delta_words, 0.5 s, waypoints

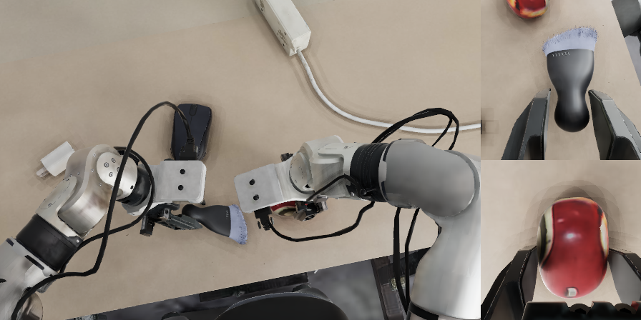R 78 916 189, -6 100 -2, -25 1 97, 51. L -58 878 157, 63 76 -14, -10 -11 -99, 29. Camera 934, 0 97 25, 100 0 0

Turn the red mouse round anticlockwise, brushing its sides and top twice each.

R right 8 up 1 tipnear 1 ccw 52 close 11 L right 0 tipaway 0 close 29
